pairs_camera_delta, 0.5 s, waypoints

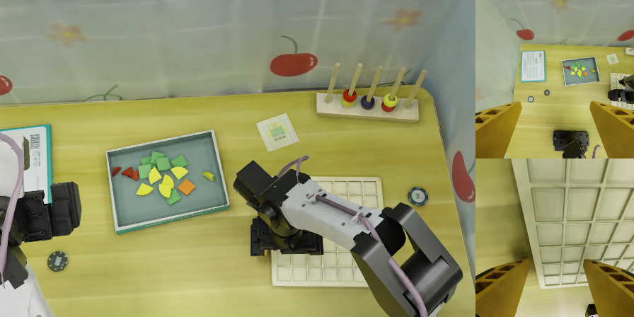R 92 169 1120, 8 45 89, 100 -3 -8, 74. L -285 56 800, -6 -19 98, 99 -10 4, 94. Camera 1110, 0 -40 -92

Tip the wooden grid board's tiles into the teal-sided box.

R: position x=-10 y=-54 z=-94 rotation rx=+3.1 ry=-2.6 rz=+1.1 grip=+1 | L: position x=+0 y=+0 z=+0 rotation rx=+0.1 ry=+0.0 rz=+0.1
